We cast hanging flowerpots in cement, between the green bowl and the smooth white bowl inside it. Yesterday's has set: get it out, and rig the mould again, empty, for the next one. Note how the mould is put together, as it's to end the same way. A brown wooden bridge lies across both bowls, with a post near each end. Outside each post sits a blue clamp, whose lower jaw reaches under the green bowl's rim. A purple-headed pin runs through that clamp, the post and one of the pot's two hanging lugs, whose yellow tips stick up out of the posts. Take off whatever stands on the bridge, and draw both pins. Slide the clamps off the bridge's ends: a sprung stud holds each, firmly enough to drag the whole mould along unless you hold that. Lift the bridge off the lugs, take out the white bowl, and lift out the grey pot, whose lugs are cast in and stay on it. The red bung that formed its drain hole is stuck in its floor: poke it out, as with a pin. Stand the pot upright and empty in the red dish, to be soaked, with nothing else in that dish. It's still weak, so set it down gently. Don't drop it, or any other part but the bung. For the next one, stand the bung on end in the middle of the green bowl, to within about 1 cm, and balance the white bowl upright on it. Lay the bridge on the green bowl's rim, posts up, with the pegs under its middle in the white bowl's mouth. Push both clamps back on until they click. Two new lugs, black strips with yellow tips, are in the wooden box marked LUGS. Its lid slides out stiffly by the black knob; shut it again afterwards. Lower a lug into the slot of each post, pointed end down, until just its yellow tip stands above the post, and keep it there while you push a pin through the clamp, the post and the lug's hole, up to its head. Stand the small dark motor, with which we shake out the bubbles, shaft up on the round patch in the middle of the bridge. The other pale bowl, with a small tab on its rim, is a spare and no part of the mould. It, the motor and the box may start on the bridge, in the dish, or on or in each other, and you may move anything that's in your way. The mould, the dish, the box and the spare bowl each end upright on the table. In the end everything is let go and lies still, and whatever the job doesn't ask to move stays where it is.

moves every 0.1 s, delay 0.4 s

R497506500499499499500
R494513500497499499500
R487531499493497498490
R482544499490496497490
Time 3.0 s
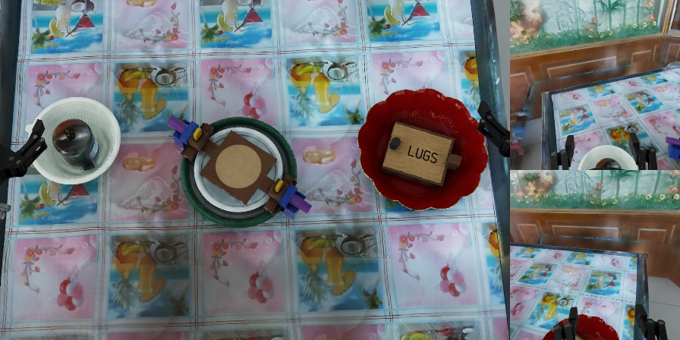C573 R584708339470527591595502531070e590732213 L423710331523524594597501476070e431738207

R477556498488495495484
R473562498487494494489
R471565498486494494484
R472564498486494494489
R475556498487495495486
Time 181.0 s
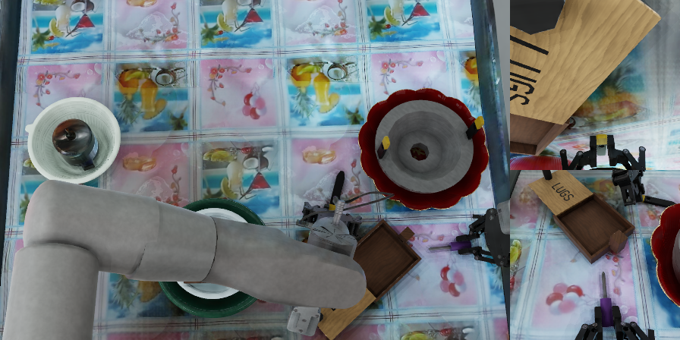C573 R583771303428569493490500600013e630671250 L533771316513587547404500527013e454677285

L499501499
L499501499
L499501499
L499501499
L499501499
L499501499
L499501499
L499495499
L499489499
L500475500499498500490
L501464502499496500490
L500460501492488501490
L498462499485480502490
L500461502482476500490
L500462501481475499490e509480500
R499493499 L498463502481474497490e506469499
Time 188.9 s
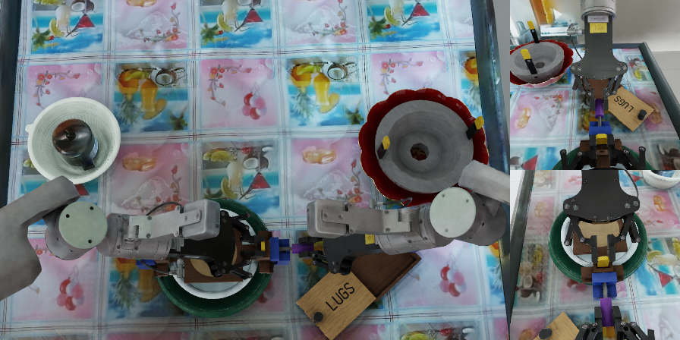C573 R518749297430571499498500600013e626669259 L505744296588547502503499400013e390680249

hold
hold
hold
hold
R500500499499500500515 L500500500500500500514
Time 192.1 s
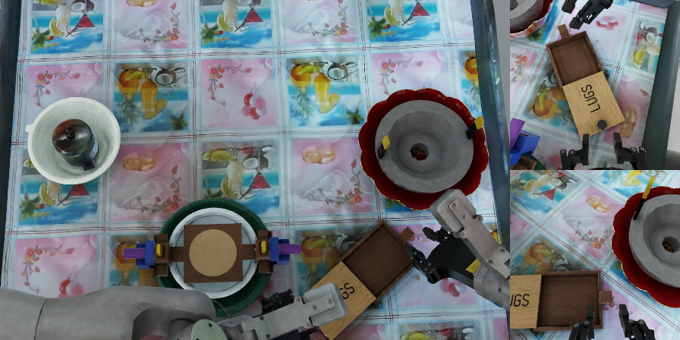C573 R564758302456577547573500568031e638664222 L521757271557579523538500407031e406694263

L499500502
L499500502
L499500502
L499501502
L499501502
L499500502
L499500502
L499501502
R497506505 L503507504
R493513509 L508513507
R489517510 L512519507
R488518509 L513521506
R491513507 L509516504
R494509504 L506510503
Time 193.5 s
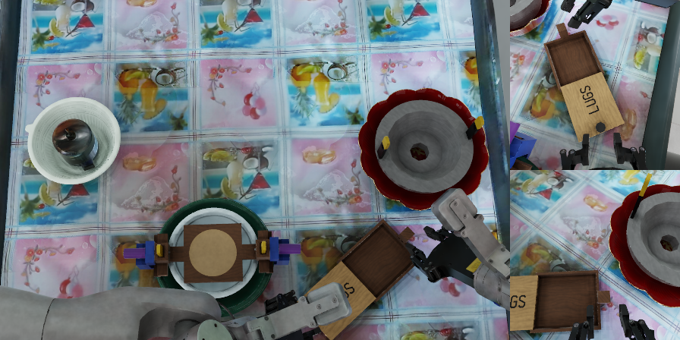C573 R564760303457576548574500567032e638664223 L523759272557579523538500408031e408696263

R497504502 L503505502
R498502500 L500503501
R499500500500500500468 L499501501501500500469
R499500500500500500468 L499501502501500500469
R499500500500500500480 L499501501500500500481
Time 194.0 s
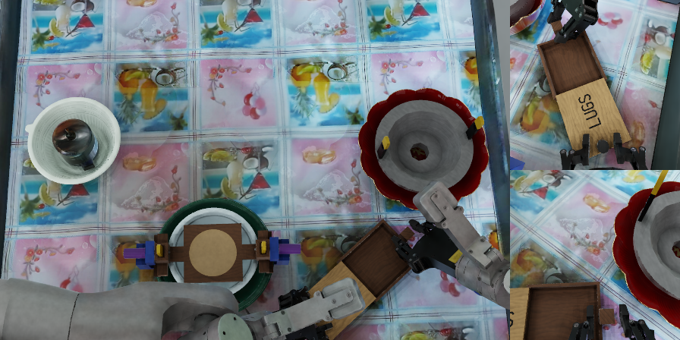C573 R561766307457577548574500567032e637667233 L528765274557579523538500408031e413700265

R499500500500500500484 L499501501500500500485
R499500500500500500484 L499501501500500500485
R499500500500500500484 L499501501500500501485
hold
L499501501
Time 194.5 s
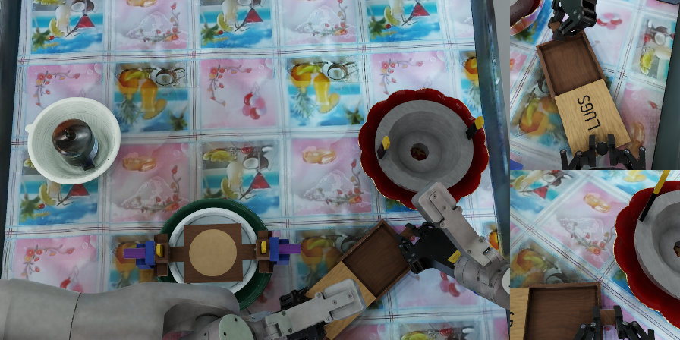C573 R561766307457577547574500568017e637667233 L528766274557579523538500407015e413700265

L499501501
L499501501
L499501501
hold
hold
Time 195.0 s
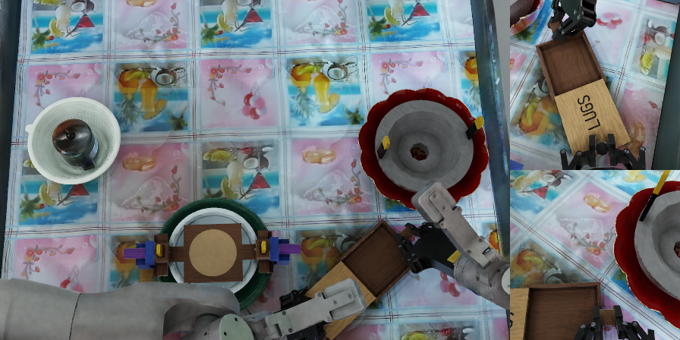C573 R560766307457577548574500567017e637667233 L528766274557579523538500407015e414700266

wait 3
L504501505
L508501509
L516501516
L522500520
L524500523
L524500523
L522500520
L519500518
L513501513
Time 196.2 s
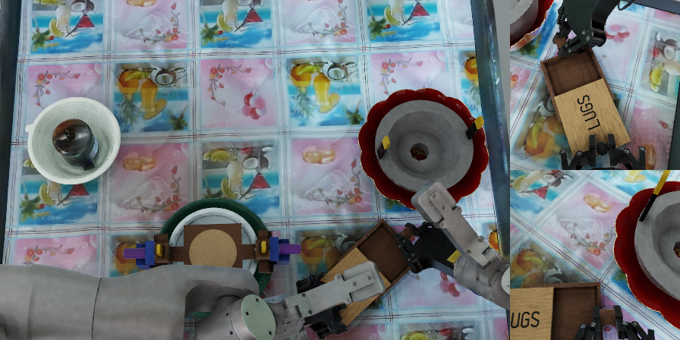C573 R560766307457577548574500567017e637667233 L535766280557579523538500407015e420701269

L509501509
L504500505
L500500502
hold
hold
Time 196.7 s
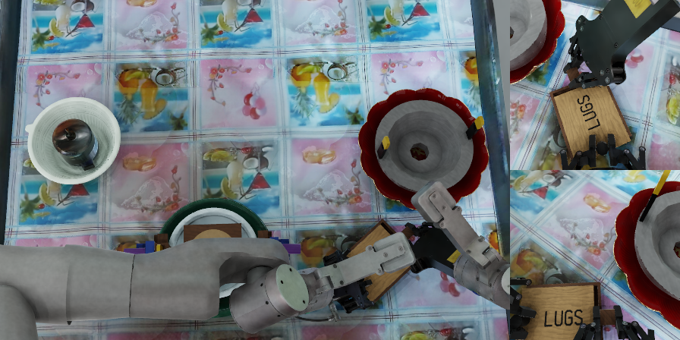C573 R560766307457577548574500567017e637667233 L544766289557579523538500407015e429701274

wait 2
R500500500500500500516 L500501501500499500517
R500500500500500500516 L500501501500500500517
R500500500500500500513 L500500500500500499514
R502500501 L501498498
R502500501 L501499498
L502499497
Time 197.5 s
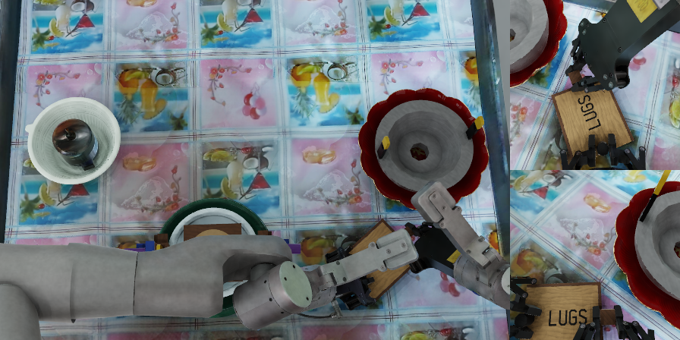C573 R560766306456577547574500568023e637667233 L545766290556579523538500408022e430701274

R502500501 L502499497
R502500501 L502499497
L502499497
R505493497 L498492495
R508486492 L493486494
R507480494 L485478504500500501500
R505478497 L480472513500499502500
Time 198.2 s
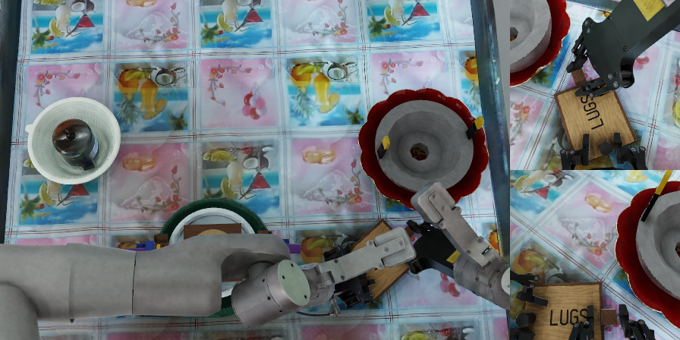C573 R560766306456577547574500568031e637667232 L544766290557579524538500408030e429700274

R503485500 L474464530500499503500
R501493502 L468460540499499504500
R500498501 L460461549500498505500
R499498501 L454466549500497506500
L447475546499497506509
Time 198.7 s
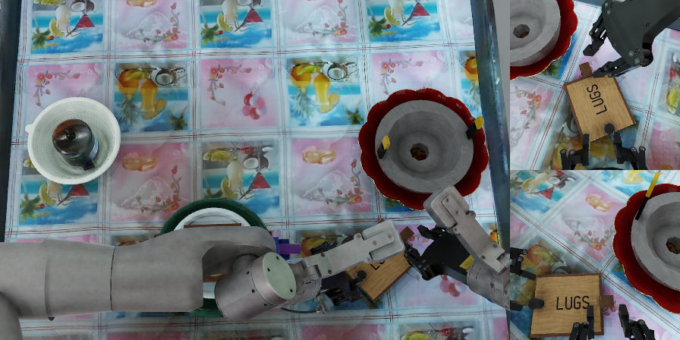C573 R563760303457577547574501568031e638665225 L537758291554581521538499408030e423695274

L443481543499497506509e474457490
L438489540499497506513e475458487
L436493538500498506509
L436496535499497506513
L436497534498497506509
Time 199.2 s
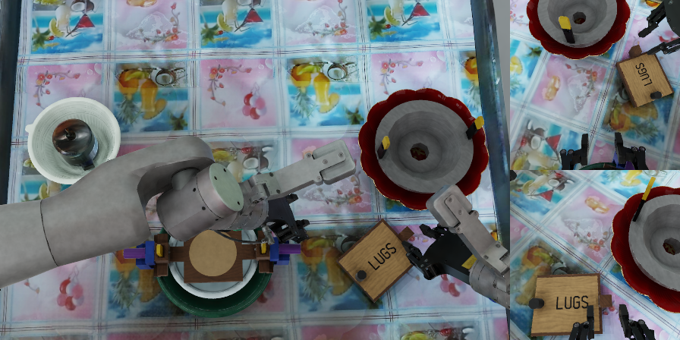C573 R563759303457577547574500567031e638664224 L512744312545588517540498408038e411677271

L437497534498497506512
L436497534499497506508
L435498531499497506511
L434499529498497506507
L433501523498498506507
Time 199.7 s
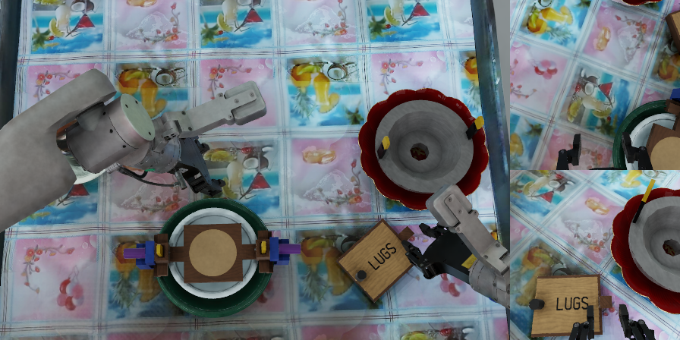C573 R563759303456577547574500568031e638664224 L483743326536592515542499409054e402665266

L432503518498498507500
L436504511498497506500
L442505507498498505500
L459504503499499503500
L474502502500499502500
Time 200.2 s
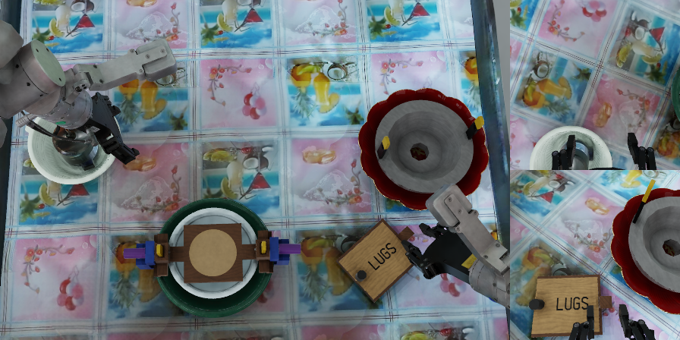C573 R563758303456577547574500568031e638664224 L446744339524596511544499410068e400658262

L489499501
L497498502
L501498502
L501498501
L501499501
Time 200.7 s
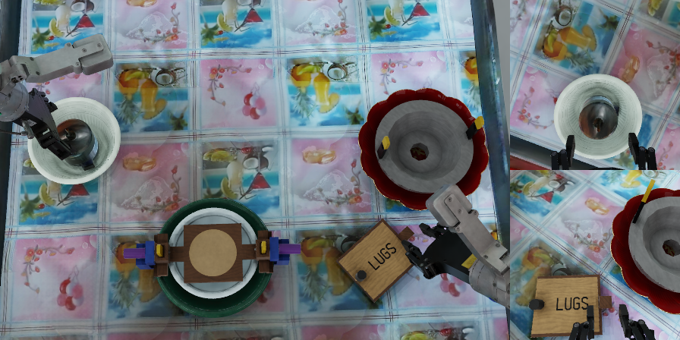C573 R563758303456577547574500568031e638664224 L428746340519598509546500411069e399657261

L501499501
L501499501
L501499501
L501499501
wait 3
L502505501
L503511502
L505520501
L506525502
L505522501
L504516500
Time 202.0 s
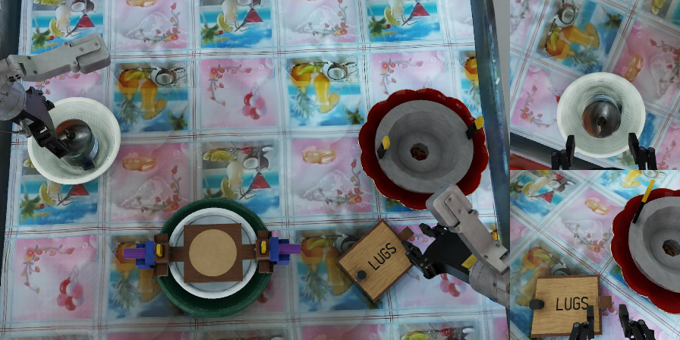C573 R563758303457577547574500568031e638664224 L427747341518598510546501411069e399658261

L503513500
L503513500
L503512500
L503511501
L502507501
